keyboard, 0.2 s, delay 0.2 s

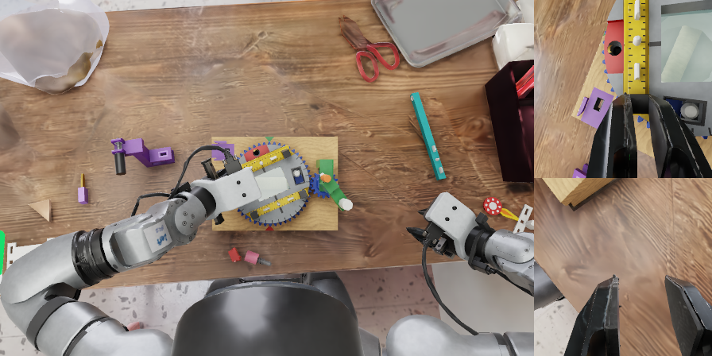R 260 643 83, -47 80 38, 60 -3 80, 31. L -53 622 161, 43 70 57, 39 42 -82, 12. Camera 737, 0 97 24, 100 0 0

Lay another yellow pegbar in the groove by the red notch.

L> f1 x12
